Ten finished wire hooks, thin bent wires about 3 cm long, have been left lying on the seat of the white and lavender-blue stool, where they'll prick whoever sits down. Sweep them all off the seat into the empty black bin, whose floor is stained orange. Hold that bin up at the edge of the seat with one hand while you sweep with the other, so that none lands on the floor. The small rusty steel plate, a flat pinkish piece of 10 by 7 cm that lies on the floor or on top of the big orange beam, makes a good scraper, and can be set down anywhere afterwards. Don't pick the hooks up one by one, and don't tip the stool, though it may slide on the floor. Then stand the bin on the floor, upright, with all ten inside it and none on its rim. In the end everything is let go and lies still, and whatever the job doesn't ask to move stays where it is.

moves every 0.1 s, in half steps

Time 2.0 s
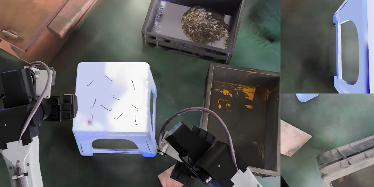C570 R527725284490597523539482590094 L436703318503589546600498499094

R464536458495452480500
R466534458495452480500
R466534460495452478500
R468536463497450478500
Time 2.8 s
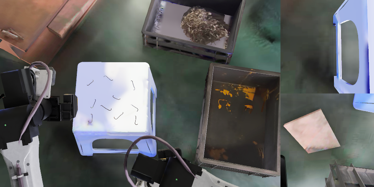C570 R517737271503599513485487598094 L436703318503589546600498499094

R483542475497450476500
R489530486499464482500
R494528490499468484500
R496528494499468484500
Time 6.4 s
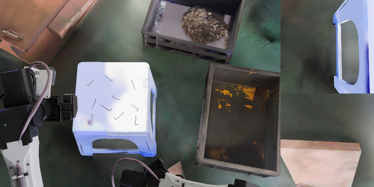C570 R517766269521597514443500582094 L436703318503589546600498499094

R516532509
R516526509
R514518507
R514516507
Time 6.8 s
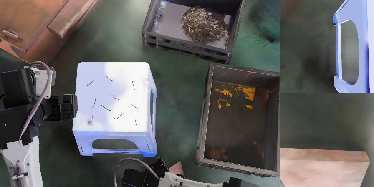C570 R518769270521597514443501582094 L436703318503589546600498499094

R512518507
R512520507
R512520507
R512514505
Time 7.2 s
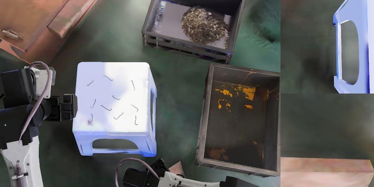C570 R519772270521597514443501582094 L436703318503589546600498499094

R512508505
R510504506
R508502506
R508502506
R508502506
R508502506
R508502506
R508502504
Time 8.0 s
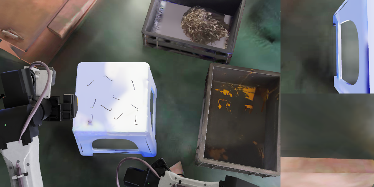C570 R520773270522597514443501582094 L436703318503589546600498499094

R506502502
hold
hold
hold
R500500502500502502460
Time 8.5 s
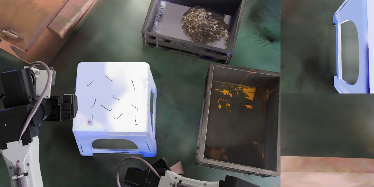C570 R520773271522596514444501583083 L436703318503589546600498499094

R500500502500502502460
R502500500498502500460
R502500498498502500460
R502500498498502500460
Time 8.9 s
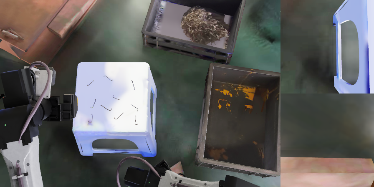C570 R520773271522596514444501583072 L436703318503589546600498499094

R498476496
R496454492
R482426493497508512490
R456404498500514532490
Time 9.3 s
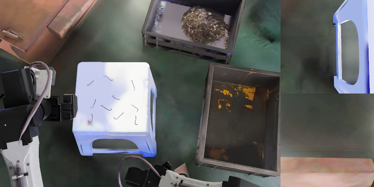C570 R523768269526596511445506583072 L436703318503589546600498499094

R446408501502516538490
R454408498498524542490
R464408496494530542490
R466400498492536546490
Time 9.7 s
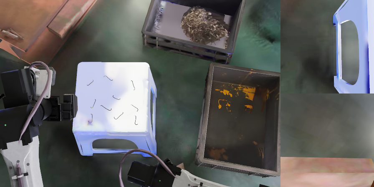C570 R519756269511599507453498588072 L436703318503589546600498499094

R462396498492538550490
R466400500490538549490
R470402497488538549490
R470404499486540547490
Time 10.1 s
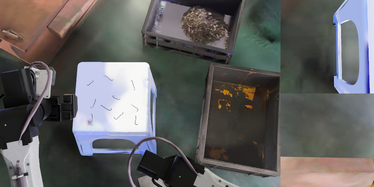C570 R517744269493600503472495596072 L436703318503589546600498499094

R472404501486540547490
R470404503486540549490
R472406505486540549490
R472406507486540549490
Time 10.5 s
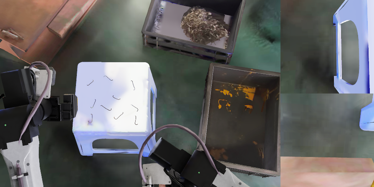C570 R516735271476597501494498600072 L436703318503589546600498499094

R472406509486540547490
R473404513486538547490
R475404515486538549490
R475404519486538549490
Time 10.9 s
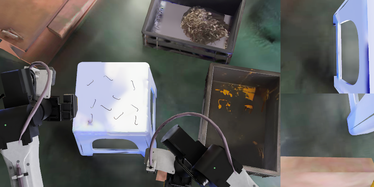C570 R515726276461592502517505599072 L436703318503589546600498499094

R475404521488538549490
R473402527488538549490 L518494501506502496491
R475400529490538551490 L536488500512506493491
R475402531492536550490 L564480499521510487495
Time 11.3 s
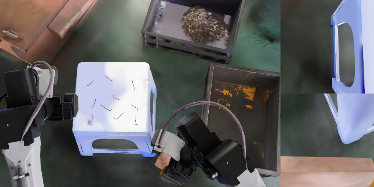C570 R514719282449586508538514592072 L439703318504587549600497497086

R477406529492532548490 L582472494529514483500
R479414521494524542490 L576472490527512481500
R481412523496524542490 L579474486525512479500
R483408531496526542490 L584478488525514477500
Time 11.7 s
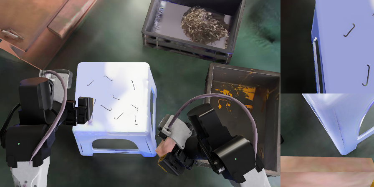C570 R514713288440579514551524583072 L451699318515577562599492487086

R483414525496522538490 L572484489519512479500
R485414531496522540490 L571482487521512479500
R490412537494524542490 L580482488525514477500
R489418529498520538490 L563486485519512481500
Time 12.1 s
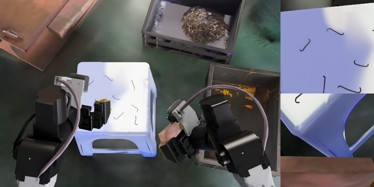C570 R515708296435573522561533572072 L463696317528566570596485476086

R491412530498520540490 L561488481519512481500
R494408534496522544490 L569484487523514479500
R491414528500518538490 L555490487517512483500
R495412530498518540490 L553490485517510483500
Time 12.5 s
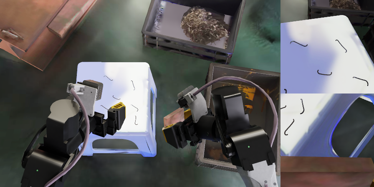C570 R517704303431566529567543560072 L474693316540553575591479465086

R502408534496522542490 L565488487523512481500
R499412530502516538490 L549492486515510485500
R501412528500516540490 L547494484515510483500
R505408532498518544490 L559486487523512479500
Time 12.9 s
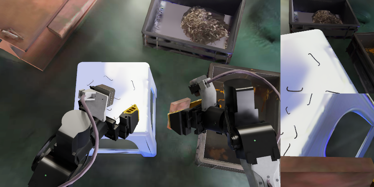C570 R521699311429560537570554547072 L485690315551538577586476454086

R501412524502514538490 L547492486515510485500
R505410524500514538490 L547496482515510485500
R509406526498516542490 L557486483521510481500
R507410522502512536490 L545492482515510485500
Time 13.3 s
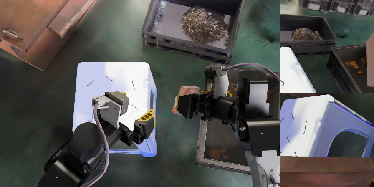C570 R526695319428553545569565533072 L496688312562523575578474443086

R507412516502512536490 L541496482513508487500
R505412512502510538490 L541492484517506485500
R509408516502510538490 L545490480519508485500
R498418504503504530490 L523498487510504492500
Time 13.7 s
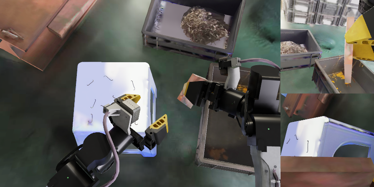C570 R530691324429547552564574521072 L504686309568511573572474436086

R488428493507496522490 L518500489508502494500
R481432485513492517490 L520496489510502492500
R483432485515490515490 L523498487510504494500
R483434485515490513490 L520504491508504496500
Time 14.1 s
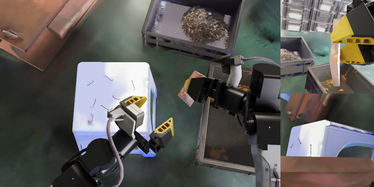C570 R530690325428546552562576519072 L507684307570503571569474433086

R483436483515490511490 L518504493508502498500
R483436485517490511490 L518506493506502500500
R485436485517490511490 L518506493506502500500
R485438483515490511490 L518504495508502500500
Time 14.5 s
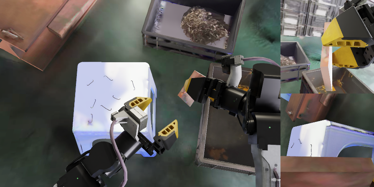C570 R530690325428546552562576519072 L510684306571498570567474431086

R483436483515490511490 L514506495506502500500
R483436485517490511490 L508510498
R485436485517490511490 L504508498
R485438485515490511490 L504506498
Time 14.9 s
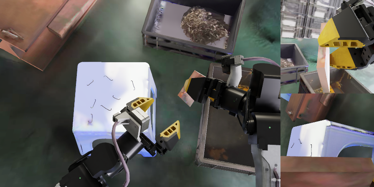C570 R530690325428546552562576518072 L511684306572497570567474430086

R483438485515490511490 L504506498
R483436485517490511490 L504506498
R485436483517490511490 L504506498
R485436483517490511490 L504506498
R483436483517490511490 L504506500
R483436483517490511490 L502506500
R483436483517490511490
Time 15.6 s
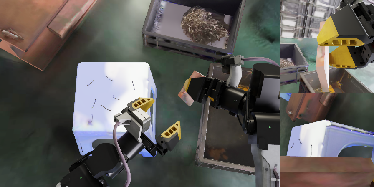C570 R530690325428546552562576518072 L512684306572497570567475430086

R485436483517490511490
R485436483517490511490
R485444485515490511490
R487452485512492509490
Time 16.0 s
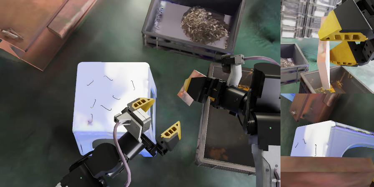C570 R529688324427544552560577520072 L512685306572497570567475430086

R489452486512492507490
R489454486512494507490
R489454486512494507490
R489456486510494508490
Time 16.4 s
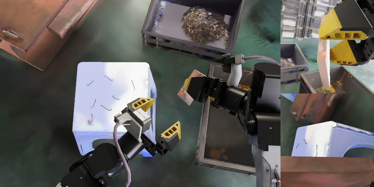C570 R529688324426544552560577520072 L512685306572497570567475430086

R489456486512492507490
R489456486512492507490
R489456486512492507490
R489456486510494508490
R489456486510494508490
R489456486512494507490
R489456486512492507490
R489458486512492507490 L519506521498502498500
R489458486512492507490 L540514542498504494500
R489458486510494508490 L548524552494506496500
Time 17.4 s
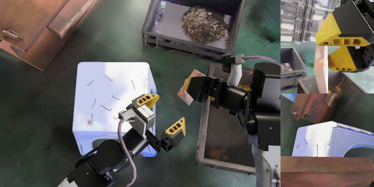C570 R529687324426543552560577521072 L516685309572495569566475429086

R489458484510494508490 L548526552492506498500
R489458486512494507490 L540510544494506496500
R489458486512492507490 L536496538496506494500
R489458484512492505490 L530480533498504490500
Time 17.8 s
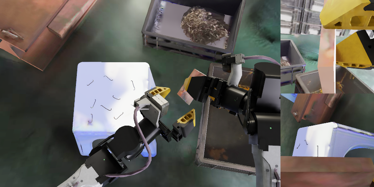C570 R529687325426543552560577521072 L523692316574499568565473429086

R489460484510492506490 L525470527500504490500
R489460484510492508490 L521470523500502492500
R489458484510494508490 L517470523502502492500
R489458484510494508490 L515468521502500492500
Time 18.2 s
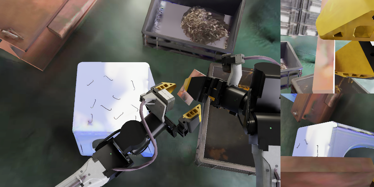C570 R529687324426543552560577520072 L526692319574498567564472428086

R489458484512492507490 L513472521502500494500
R489458484512492505490 L513472521500500494500
R489458484512492505490 L513472521500500494500
R489458486512492507490 L511472520502500494500
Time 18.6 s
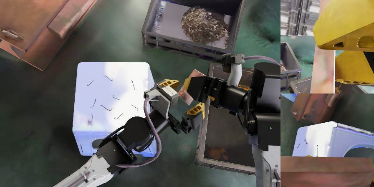C570 R529687324426543552560578520072 L528692321574499567564472428086

R489458486512492507490 L505474516502500494500
R489458484512492505490 L503474512502500494500
R489458484510494506490 L500472510502500494500
R489458486512494505490 L500472510502500494500
R491458486512494505490 L500472510502500494500
R491458486512494505490 L500472510502500494500
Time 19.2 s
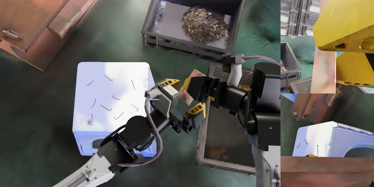C570 R529687324426543552560578520072 L529691321574498567564472428086

R489458486512494505490 L500472510502500494500
R489458486512494505490 L500480508
R491458486512494505490 L502492506
R491458486510494506490
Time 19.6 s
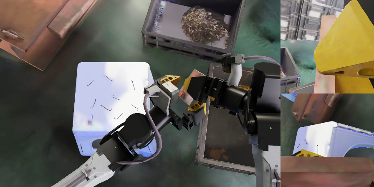C570 R529687324426543552560578520072 L529688322574496567563471428086

R489458484512494505490
R489458486512494505490
R491460486512494505490
R491458486512494505490
R489460486510494506490
R489458486512494505490
R491458486512494505490
R491458486512494505490
R489458486512494505490
R491460486512494505490
R489460486510494506490
R489458486512494505490
R491458486512494505490
R491460486510494506490
R489458486512494505490
R489458486512494505490 L500500500500500500460
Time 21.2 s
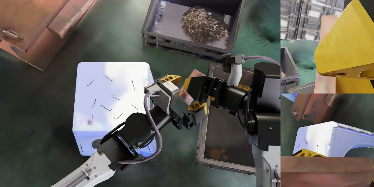C570 R529687324426543552560578520072 L529688322574496567563471428075

R491460486512494505490 L500500500500500500460
R491460486512494505490 L500500500500500500460
R489460486512492505490 L500500500500500500460
R489460486512494505490 L500500500500500500466
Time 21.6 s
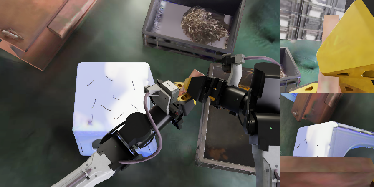C570 R529687324426543552560578520072 L529688323574496567563471428014

R489460486512494505490 L500500498500502500487
R489460486510494506490 L500500498500500500487
R491460486510494506490 L502500498500500500487
R494478492506496504522 L496470494506500492490
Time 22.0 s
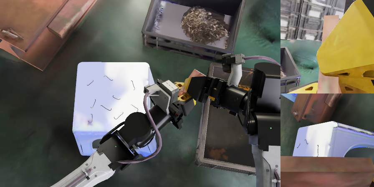C570 R529687324426543552560578520074 L529688323574496567563471428014

R498498496502498500522 L492440490513500485490
R500506500500500500519 L489428488515500483490
R502508498 L489426486515500483490
R500508498 L489426486515500483490
